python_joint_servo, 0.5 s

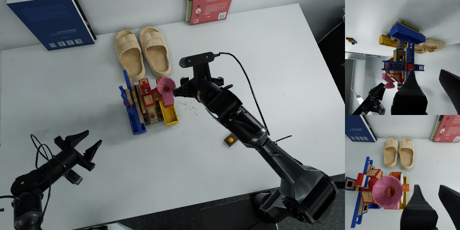R joints 32 94 -94 -19 52 35, 409 -101 288, 67 11 -73, 9 -99 -7, 36. L joints 22 74 -40 -72 58 -72, 309 230 191, 59 -63 -50, 74 68 1, 47. Camera 118 13 930, 29 -6 -96, -19 -98 0
right.servo_j([0.557, 1.645, -1.638, -0.325, 0.916, 0.608])
right.gripper.move(0.036)
left.servo_j([0.386, 1.290, -0.700, -1.250, 1.013, -1.249])
left.gripper.move(0.047)

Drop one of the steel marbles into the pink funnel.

right.servo_j([0.452, 1.498, -1.305, -0.248, 0.811, 0.530])
right.gripper.move(0.042)
